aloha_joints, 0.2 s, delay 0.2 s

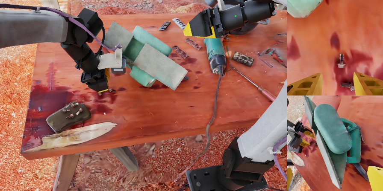R joints -16 98 84 -63 -50 -34, 369 -282 205, 35 70 -62, 52 -70 -49, 92. L joints -36 128 98 -48 23 60, 347 -19 40, -6 -44 -90, -99 14 0, 35. Camera -85 -13 557, 57 -18 -80, -19 -98 9
[-0.628, 2.227, 1.716, -0.832, 0.405, 1.040, 0.38, -0.275, 1.706, 1.464, -1.096, -0.873, -0.590, 0.99]

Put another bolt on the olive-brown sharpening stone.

[-0.647, 2.267, 1.686, -0.765, 0.426, 1.040, 0.39, -0.275, 1.706, 1.464, -1.096, -0.873, -0.590, 1.00]
